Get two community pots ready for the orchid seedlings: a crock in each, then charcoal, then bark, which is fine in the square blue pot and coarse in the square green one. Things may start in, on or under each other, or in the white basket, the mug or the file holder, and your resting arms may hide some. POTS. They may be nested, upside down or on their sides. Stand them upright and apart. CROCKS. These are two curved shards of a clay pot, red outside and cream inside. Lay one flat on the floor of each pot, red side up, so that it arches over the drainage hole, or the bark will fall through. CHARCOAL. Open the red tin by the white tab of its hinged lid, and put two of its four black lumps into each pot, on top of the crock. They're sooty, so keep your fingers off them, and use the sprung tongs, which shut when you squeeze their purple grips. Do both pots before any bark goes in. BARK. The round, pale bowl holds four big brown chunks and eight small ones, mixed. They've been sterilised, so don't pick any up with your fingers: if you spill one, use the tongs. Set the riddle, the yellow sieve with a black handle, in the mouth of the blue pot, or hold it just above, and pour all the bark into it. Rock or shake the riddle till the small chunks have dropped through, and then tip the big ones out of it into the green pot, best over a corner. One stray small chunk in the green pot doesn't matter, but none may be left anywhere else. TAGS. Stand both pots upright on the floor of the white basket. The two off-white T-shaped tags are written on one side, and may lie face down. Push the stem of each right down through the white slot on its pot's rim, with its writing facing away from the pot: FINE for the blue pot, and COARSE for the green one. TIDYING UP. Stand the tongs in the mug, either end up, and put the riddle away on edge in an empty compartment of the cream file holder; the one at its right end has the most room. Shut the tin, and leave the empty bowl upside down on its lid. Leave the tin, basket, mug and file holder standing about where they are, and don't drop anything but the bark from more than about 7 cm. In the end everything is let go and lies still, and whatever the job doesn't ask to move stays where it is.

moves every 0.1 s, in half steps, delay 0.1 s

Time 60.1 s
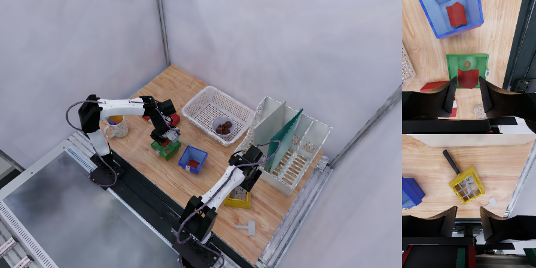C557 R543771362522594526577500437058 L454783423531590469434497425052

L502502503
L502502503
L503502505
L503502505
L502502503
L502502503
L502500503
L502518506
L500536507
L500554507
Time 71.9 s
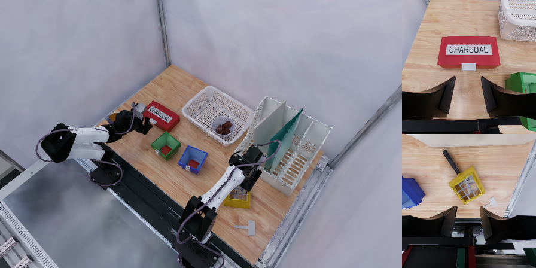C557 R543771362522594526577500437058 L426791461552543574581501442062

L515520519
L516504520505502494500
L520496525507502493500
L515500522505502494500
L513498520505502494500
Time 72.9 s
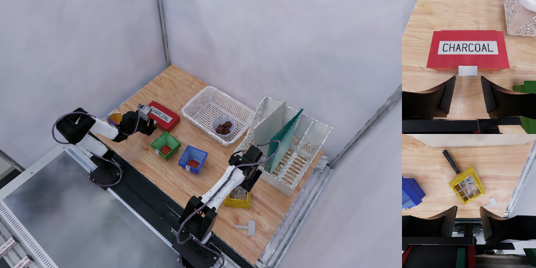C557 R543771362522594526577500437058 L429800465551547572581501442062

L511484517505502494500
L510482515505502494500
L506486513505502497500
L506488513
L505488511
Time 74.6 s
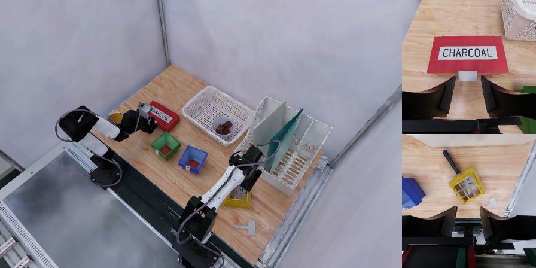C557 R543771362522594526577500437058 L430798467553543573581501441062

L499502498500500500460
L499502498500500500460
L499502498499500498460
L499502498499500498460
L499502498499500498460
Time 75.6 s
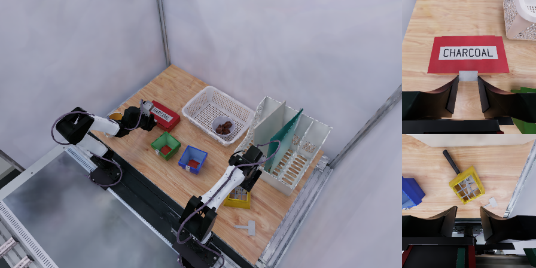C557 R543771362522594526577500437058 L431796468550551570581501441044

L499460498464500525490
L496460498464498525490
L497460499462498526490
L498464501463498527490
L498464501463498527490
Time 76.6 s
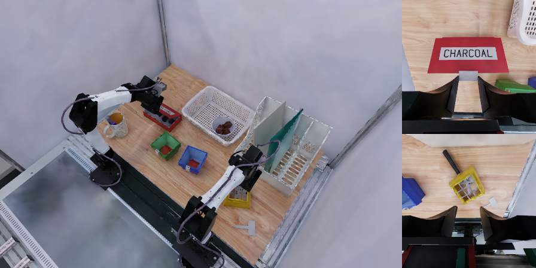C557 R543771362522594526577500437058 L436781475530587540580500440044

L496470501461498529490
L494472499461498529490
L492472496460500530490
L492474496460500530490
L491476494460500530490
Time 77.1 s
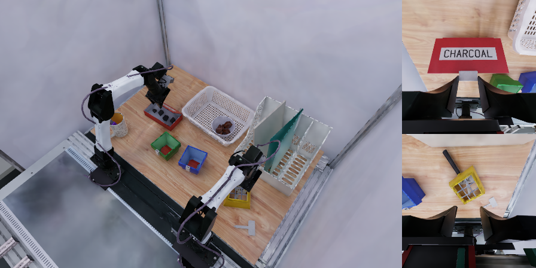C557 R543771362522594526577500437058 L440776480516596522580500441044

L483482482468500524490
L476488472476500519490
L471494464483500514490
L471494464485500513490
L472494466486500512490
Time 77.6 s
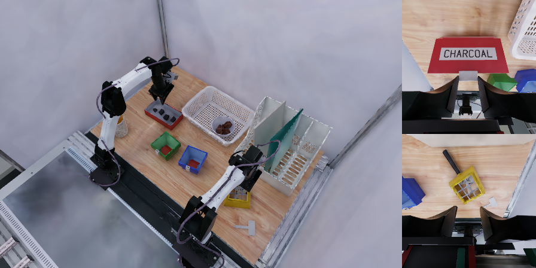C557 R543771362522594526577500437058 L443774484510599513581500441044

L472494466486500512490
L472494466486500512490
L473494468486500512490
L474496469488500511490
L480496475490500507490
L486498483493500504490
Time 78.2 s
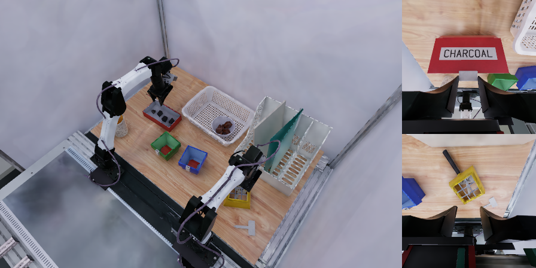C557 R543771362522594526577500437058 L441773481507599509581500441044

L489498488
L492498491
L493498493
L496500493
L498500497
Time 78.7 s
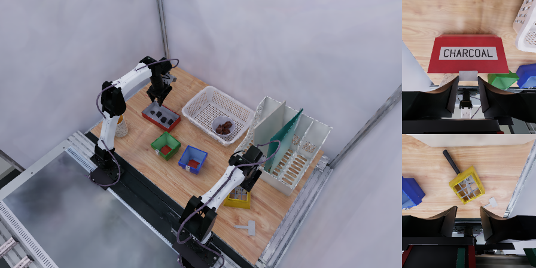C557 R543771362522594526577500437058 L439773480505600507580500441044

hold
hold
hold
L500500500500500500515
L500500500500500500515
L500500500500500500515
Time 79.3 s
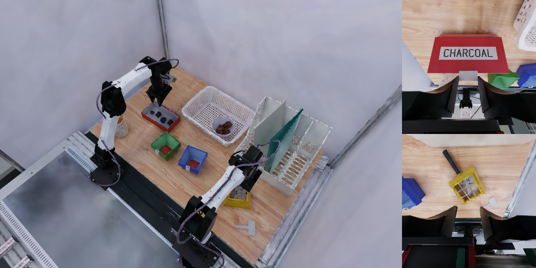C557 R543771362522594526577500437058 L439773479504600506581500441050

L507500507
L513498513507500496500
L513498513508500494500
L512498511507500496500
L508500509518500488500
L506502505530500480500
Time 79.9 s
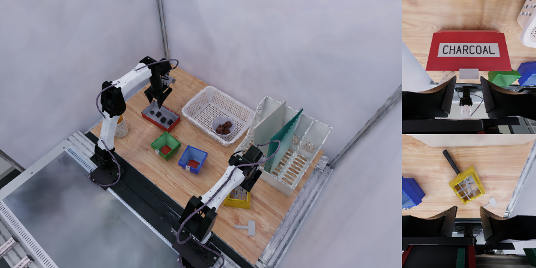C557 R543771362522594526577500437058 L438774478503600504581500441058

L504502502539500471500
L513492515549500465500
L522494529553500461500
L524502532555500463500
L526508535553500464500
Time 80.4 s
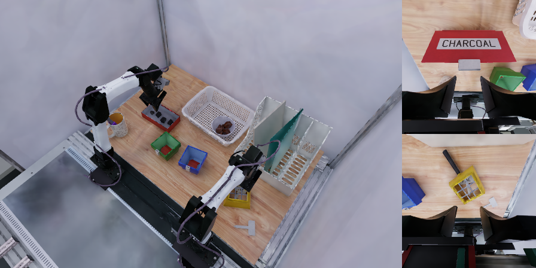C557 R543771362522594526577500437058 L434774473517596522581499441058

L529504539553498464500
L535498544555498463500
L537496547557498463500
L538494549557498463500
L540492548557498463500
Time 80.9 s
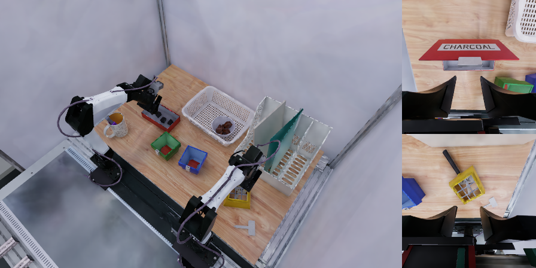C557 R543771362522594526577500437058 L433778473534583545580499440058

L545476559549498469500
L549460566541498475500
L557446577531498481500
L557452577521498488500
L558460579514498493500
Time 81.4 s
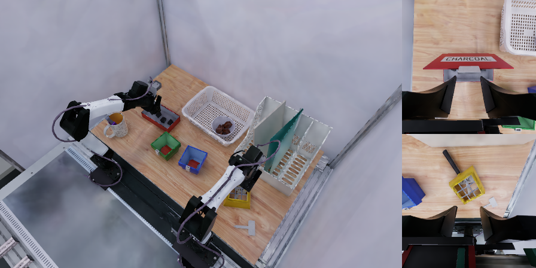C557 R543771362522594526577500437058 L438777478545567559580499440058

L559462583513498494500
L556470578511498495500
L554476579509498496500
L551484574509498496500
L547492569508498497500
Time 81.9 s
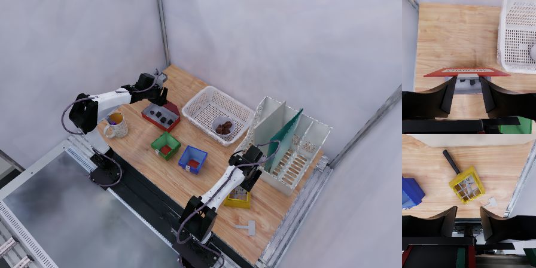C557 R543771362522594526577500437058 L446773489546565561580499440058

L535494551508500497500
L525492541508500497500
L508488519508498497500
L497484502509498499500
L483482485509498499500
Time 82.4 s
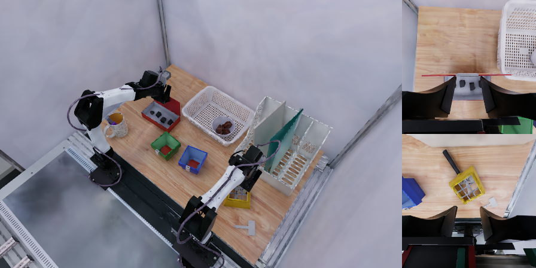C557 R543771362522594526577500437058 L449774492546565561580499440058

L471480464508498497500
L462478455508498497500
L464482457506498498500
L468490464
L480502477
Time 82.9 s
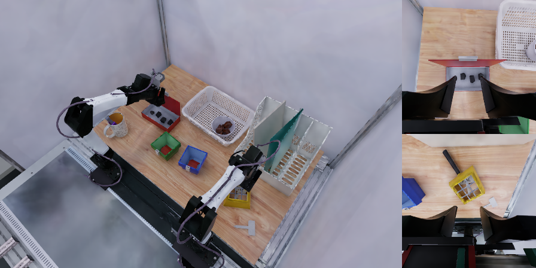C557 R543771362522594526577500437058 L443769484548562563580499440058

L482510481
L486510483
L485510481
L487504485
L490504490
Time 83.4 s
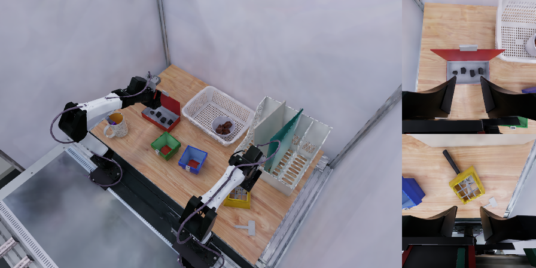C557 R543771362522594526577500437058 L439768479547562562580499440058

L492506488
L492508488
L492508488
L497508495
L500508500
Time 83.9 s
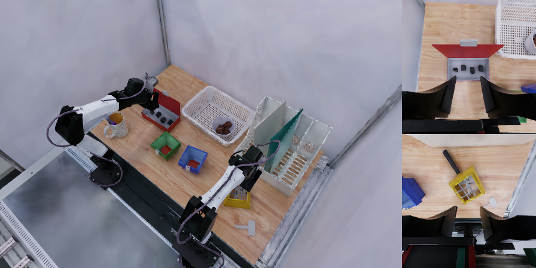C557 R543771362522594526577500437058 L436768476548562563580499440058

L504510502
L504510502
L504510502
L503510505
L503510505
L502508506
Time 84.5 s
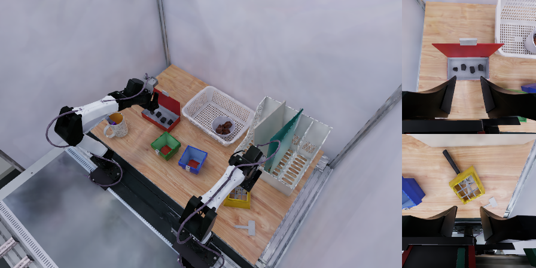C557 R543771362522594526577500437058 L436768476547562563580500440058

L503508505
L503508505
L505504504
L505498504
L505494504
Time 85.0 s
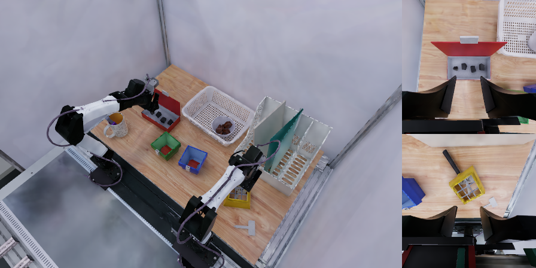C557 R543771362522594526577500437058 L436769476545563563581500441058

L502494503
L501496502
L501496502
hold
hold
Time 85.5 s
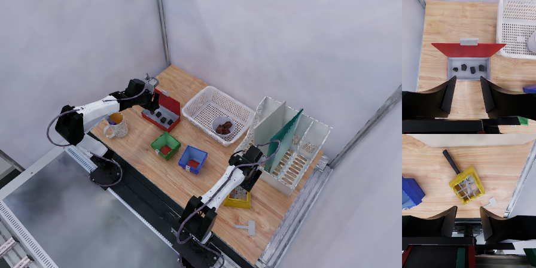C557 R543771362522594526577500437058 L436769476546562563581500441058

hold
L480492492495500503500
L459484482493500507500
L432476471486500512495
L415462464481500515495
L430460468485502513500
L432462464480504516500
L425474454473506521500
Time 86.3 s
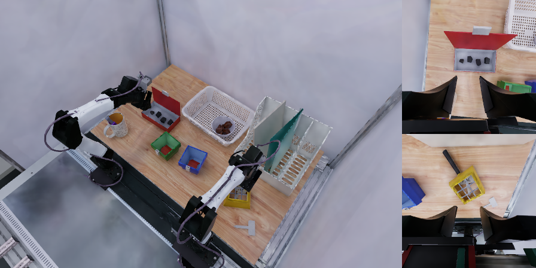C557 R543771362522594526577500437058 L426766474540569560583501444054

L419478451470506523500
L409478448468506524493
L409482441464506525493
L419486441465508524495
L418492440462508523500
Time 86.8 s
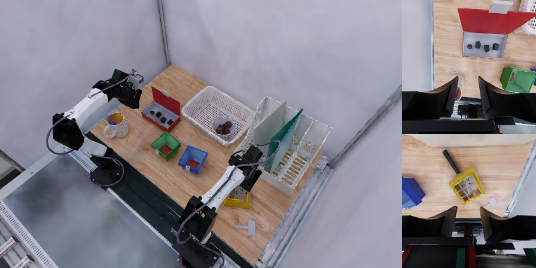C557 R543771362522594526577500437058 L411762469529581550584503446047

L416500436459508525500
L421504440460506523500
L420502439461508521500
L425502440465508519500
L427500443468508517500
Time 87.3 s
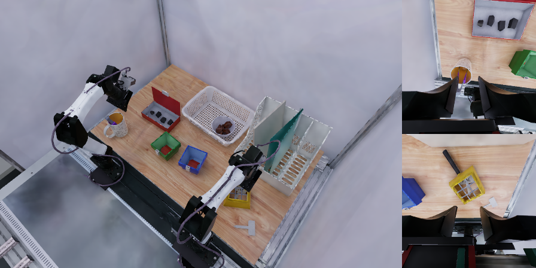C557 R543771362522594526577500437058 L396763463516592534585505447047

L438498448473508514500
L457496459478508510500
L465494463483508507500
L469494468485508506500
L468492471486506505500
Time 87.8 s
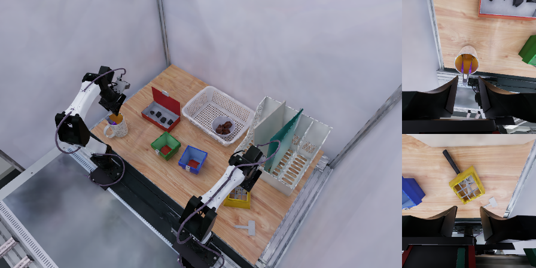C557 R543771362522594526577500437058 L387764458510597524584505446047

L471494471486506505500
L475494471488506503500
L476494472488504503500
L476494472488504503500
L477496470488504503500
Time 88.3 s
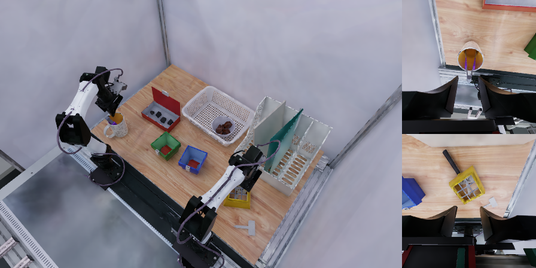C557 R543771362522594526577500437058 L382765457508597522584506445047

L483496471488504503500
L489496473489504502500
L492496474489504502500
L492494474489502502500
L492494474489502502500
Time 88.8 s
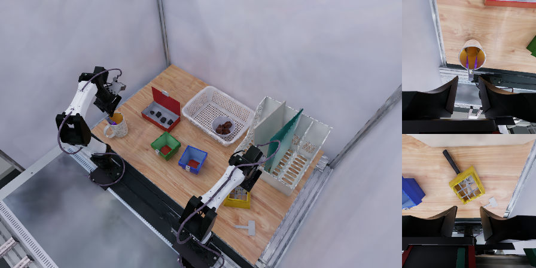C557 R543771362522594526577500437058 L381765456507598521583506445047

L492494474488502501500
L494494477491502501500
L495494486
L498494494
L500494500
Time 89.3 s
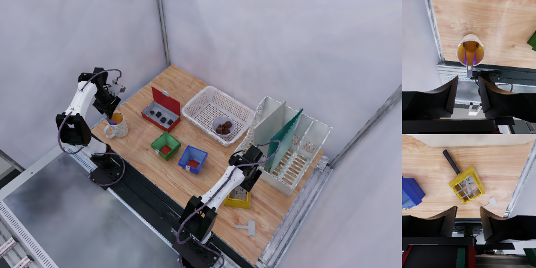C557 R543771362522594526577500437058 L380765453506599516583504444047

L501496502
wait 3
L500512500494498502500
L499524498485496503500
L501524497485498503500
L498530494482496505500
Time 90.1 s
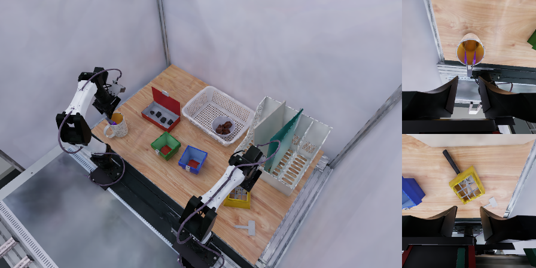C557 R543771362522594526577500436058 L379765453506599513583503444047

L500530490482496505500
L499530488480494506500
L501528487482494505500
L502528484483496504500
L503528483483496504500
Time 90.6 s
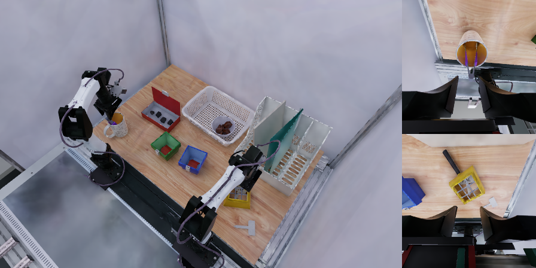C557 R543771362522594526577500436058 L379768454503600506584501445047

L503530483482496505500
L504536481479496505500
L504530481481496503500
L503524479485496503500
L503520479489498502500
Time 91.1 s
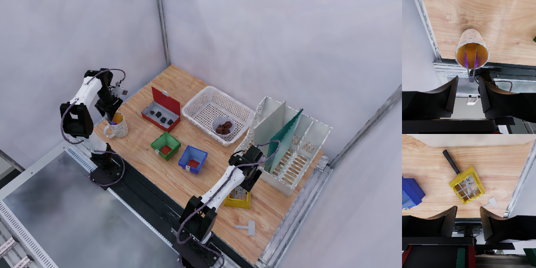C557 R543771362522594526577500436058 L379771454501600501584499446047

L503518479489498502500
L504518481489498502500
L504516481489498502500
L503514483491498501500
L502510489493498500500
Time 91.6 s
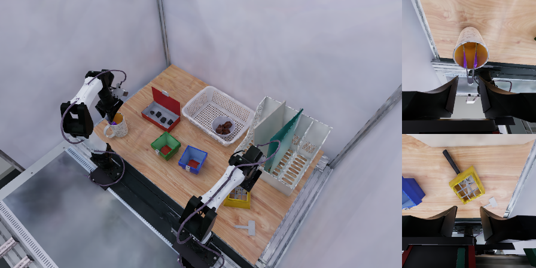C557 R543771362522594526577500436058 L379772453500600498584499447047

L500506493
L501502497
hold
hold
hold
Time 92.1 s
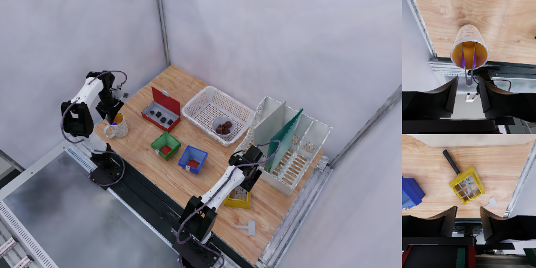C557 R543771362522594526577500436058 L379773452500600496585498447047

hold
L500500500500502500460
L500500500502502499460
L500500500502502499467
L499500503502502499486
